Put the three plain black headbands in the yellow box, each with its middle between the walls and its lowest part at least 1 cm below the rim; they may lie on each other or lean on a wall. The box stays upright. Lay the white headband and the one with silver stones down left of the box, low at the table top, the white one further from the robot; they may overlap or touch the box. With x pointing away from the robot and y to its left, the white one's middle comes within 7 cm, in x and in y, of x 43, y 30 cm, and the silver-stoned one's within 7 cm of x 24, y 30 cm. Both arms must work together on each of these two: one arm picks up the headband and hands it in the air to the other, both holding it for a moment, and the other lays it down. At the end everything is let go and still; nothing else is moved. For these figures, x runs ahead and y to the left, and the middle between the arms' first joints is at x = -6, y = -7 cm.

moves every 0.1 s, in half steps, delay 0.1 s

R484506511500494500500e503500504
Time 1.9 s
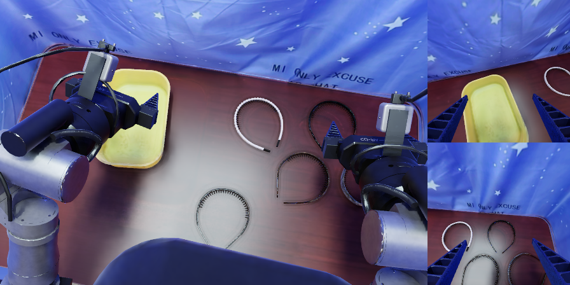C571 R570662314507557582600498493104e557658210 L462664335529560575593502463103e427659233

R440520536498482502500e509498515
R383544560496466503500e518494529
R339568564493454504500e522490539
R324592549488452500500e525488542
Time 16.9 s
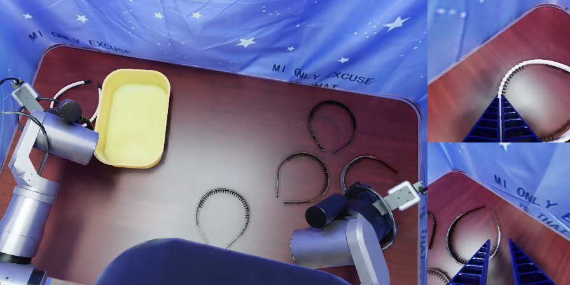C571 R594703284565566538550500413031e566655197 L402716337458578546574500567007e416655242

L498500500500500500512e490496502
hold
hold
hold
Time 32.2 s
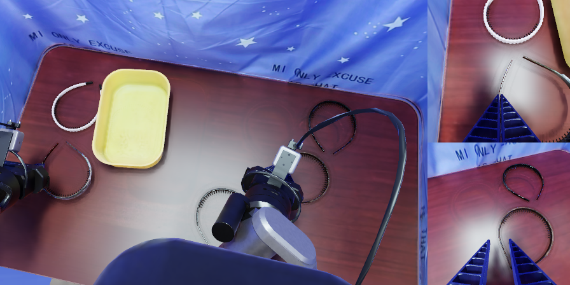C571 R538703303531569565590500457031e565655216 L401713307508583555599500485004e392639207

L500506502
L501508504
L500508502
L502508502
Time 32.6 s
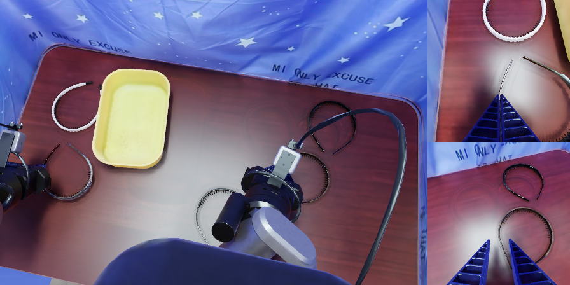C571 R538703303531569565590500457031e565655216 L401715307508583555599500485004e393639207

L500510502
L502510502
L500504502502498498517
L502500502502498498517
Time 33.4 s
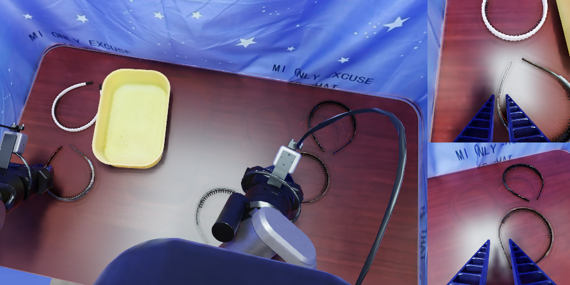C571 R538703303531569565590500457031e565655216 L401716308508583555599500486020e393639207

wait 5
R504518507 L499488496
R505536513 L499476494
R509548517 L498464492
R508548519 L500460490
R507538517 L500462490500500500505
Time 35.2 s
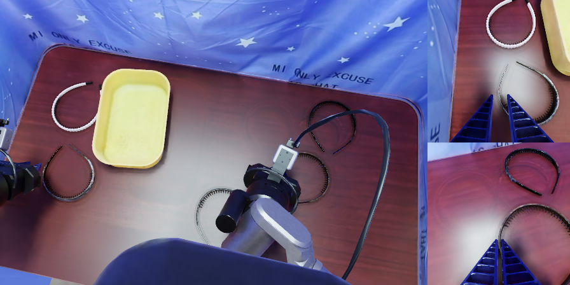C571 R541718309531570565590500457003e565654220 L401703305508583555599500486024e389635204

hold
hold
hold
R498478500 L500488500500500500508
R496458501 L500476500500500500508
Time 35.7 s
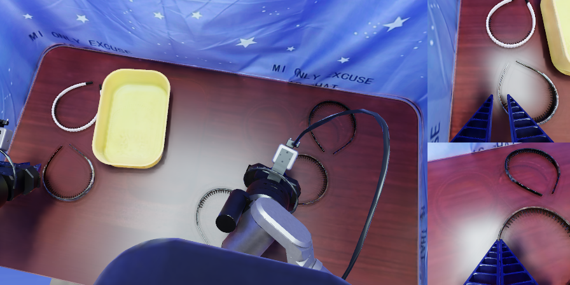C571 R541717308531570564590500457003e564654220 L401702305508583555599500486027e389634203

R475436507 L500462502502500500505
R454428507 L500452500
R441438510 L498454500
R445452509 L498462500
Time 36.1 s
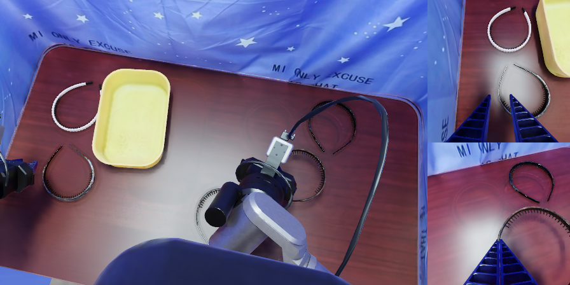C571 R534704309531570564590500457000e562654224 L401694305508583555599500486032e387632203

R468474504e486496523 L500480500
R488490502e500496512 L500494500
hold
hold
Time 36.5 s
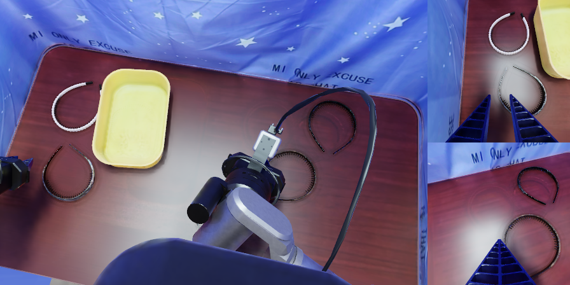C571 R529701310531570565590500457000e558654226 L401691305508583555599500486032e386630203

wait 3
R501494496504502497500e496504491
R503480483513506493500e486512472
R500472467519510492500e477516456
R498476468513508495500e480514461
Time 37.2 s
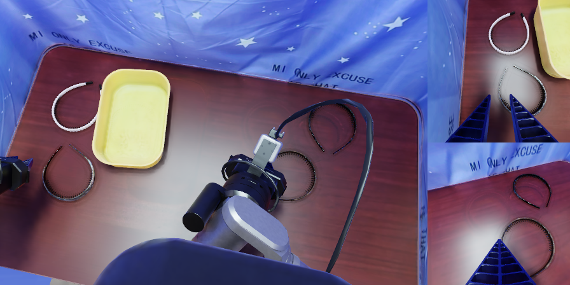C571 R531697307537562569588500453000e557655223 L401691305508583555599500486032e386630203

R495490483e488506482
R497498496
hold
hold
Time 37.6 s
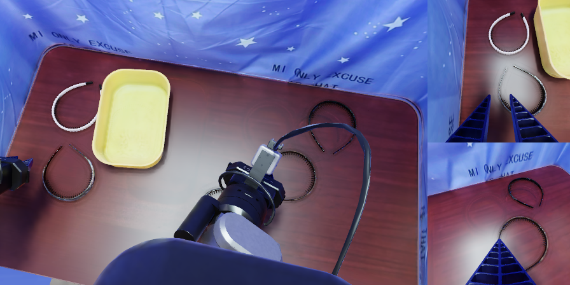C571 R531696305538560570588500452000e555656220 L401691305508583555599500486032e386630203

hold
R498520498500500500532
R498542500500500500532
R503556504500500498524
R506558509500500498506
R509558513
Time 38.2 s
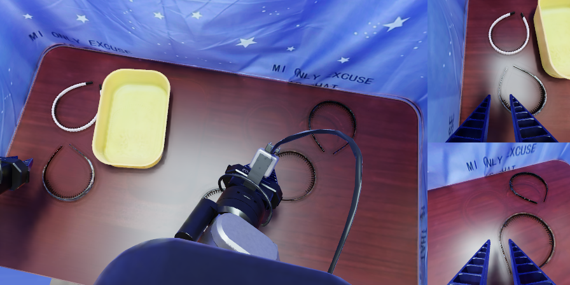C571 R531705306538560570588500452031e555656220 L401691305508583555599500486032e386630203

R511556516e509494523
R509542517e512492528
R511530516
R506522511
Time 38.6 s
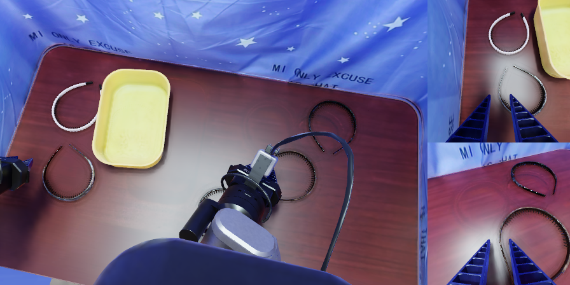C571 R532714309538560570588500452031e556656222 L401691305508583555599500486032e386630203

R505518507
R504512507500500500487
R501508506500500500487e510492520
R501504504500500502473e510492518
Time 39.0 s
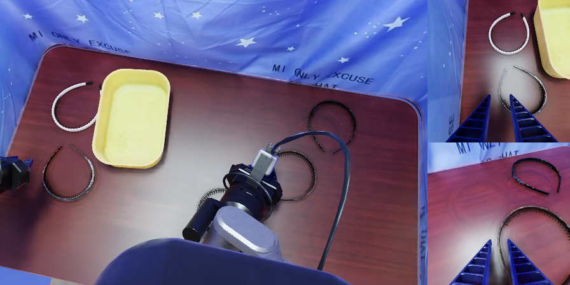C571 R533717310538561570588500452020e556655224 L401691305508583555599500486032e386630203

R503498504500500500480
R502500502500500500492
hold
hold
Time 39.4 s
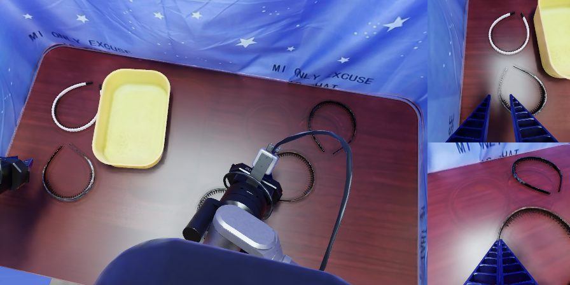C571 R533717310538560570588500452003e557655225 L401691305508583555599500486032e386630203

hold
R498480502
R498460502
R483440516
R470430526
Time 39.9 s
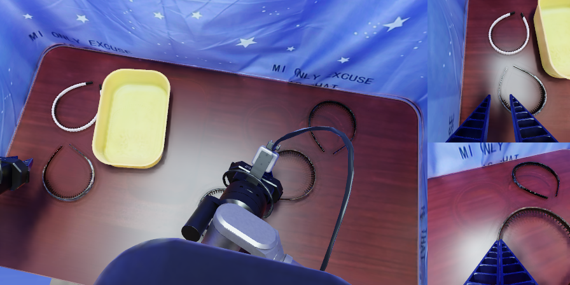C571 R533711311539560570588499452003e557654228 L401691305508583555599500486032e386630203

R459436532e477484547
R461450532e475482550
R476474521
R491492508
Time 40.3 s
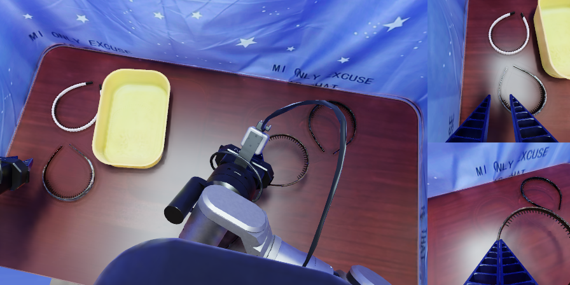C571 R525701317538560570588501452003e554652234 L401691305508583555599500486032e386630203

hold
hold
hold
R484482499498494500497
R467464500496486503497
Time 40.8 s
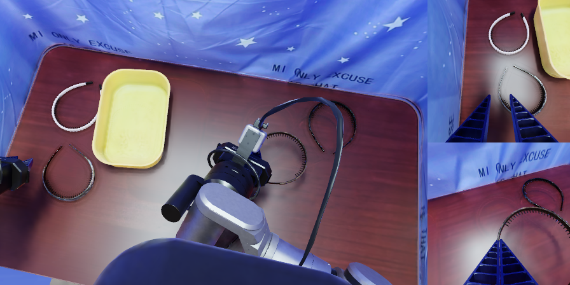C571 R525700317537561570589499453003e553651235 L401691305508583555599500486032e386630203

R447460502497478505497
R442466503497472505497
R435476503497470507497
R433482501497472507497
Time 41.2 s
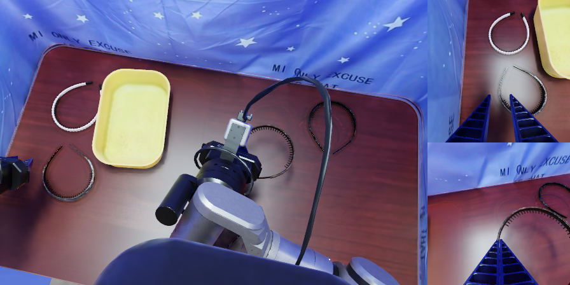C571 R513693317521564574596502471003e554650238 L401691305508583555599500486032e386630203

R431490499497472507497e507484527
R427494500497470507497e508480531
R431496503497470505497
R431498501497472507497
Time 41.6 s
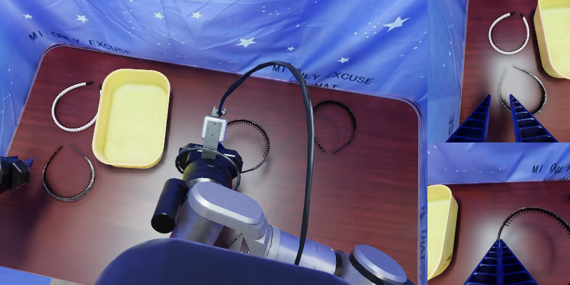C571 R498692317503567574599506491003e555647242 L401691305508583555599500486032e386630203

R431498501498472509497
R428500498497470507497
R431500499497472507497e502478530
R431500499498472509497e503474534
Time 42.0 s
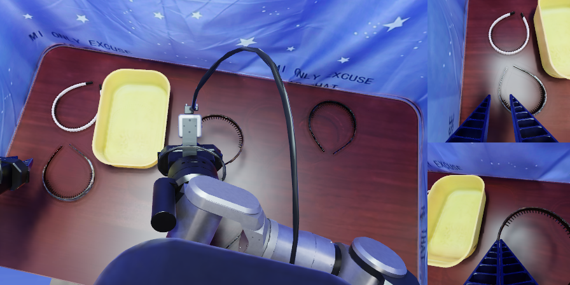C571 R483692316483569571599512512003e555645245 L401691305508583555599500486032e386630203

R436498504499472506497
R435500503499472506497
R431500501500472508497
R431500499498472509497
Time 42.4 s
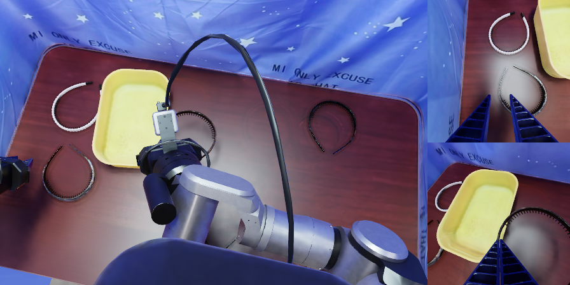C571 R469692317465568565593518532003e554640251 L401691305508583555599500486032e386630203

R433500499498472509497e492472530
R433500501500472510497e490470533
R437508502502472508497
R437516502500474508497
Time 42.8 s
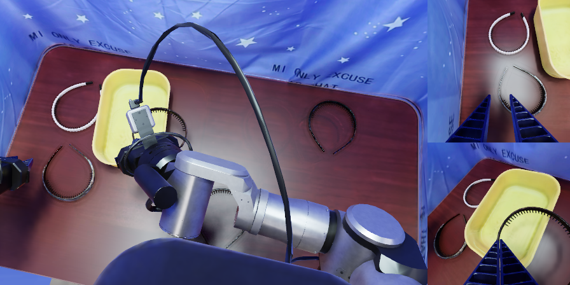C571 R455692316447565555583524550003e551636255 L401691305508583555599500486032e386630203

R443528499500474510497
R453542501500474508497
R476552501499478506497e480478520
R493550504501482506497
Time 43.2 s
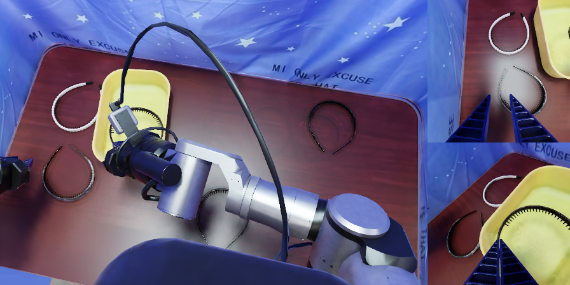C571 R443699315433560543569531565003e546633258 L401691305508583555599500486032e386630203

R505540505502492500497
R505528505
R499520496
R503518495
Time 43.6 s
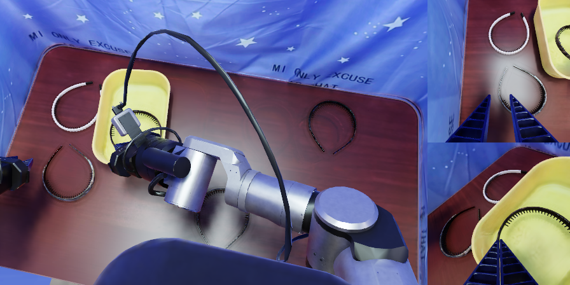C571 R444705317432560541567530568003e544631260 L401691305508583555599500486032e386630203

R499510496498498500517
R499506496498498500517
R500500500502500500513
hold
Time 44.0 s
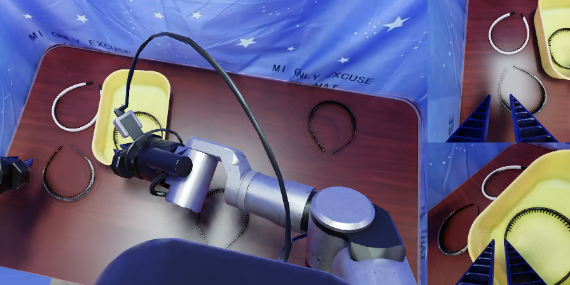C571 R444706317431560541567530568018e544631260 L401691305508583555599500486032e386630203

R497502496
hold
hold
R502480498
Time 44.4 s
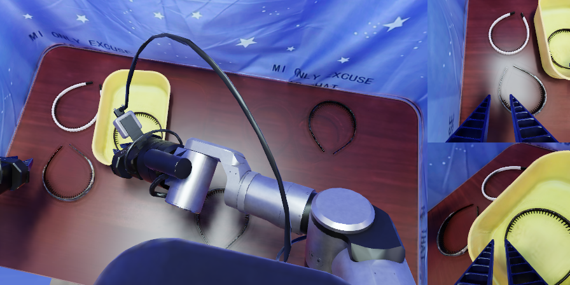C571 R444706316431560541567531568019e545631260 L401691305508583555599500486032e386630203

R504462497
R517438503
R527424505
R537432511500500502513
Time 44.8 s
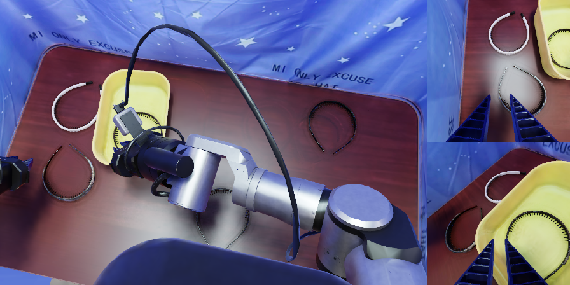C571 R448696316432561541567530567019e550629261 L401691305508583555599500486032e386630203

R537448511500498502513e548462517
R526474509502500500508
R507492503
hold
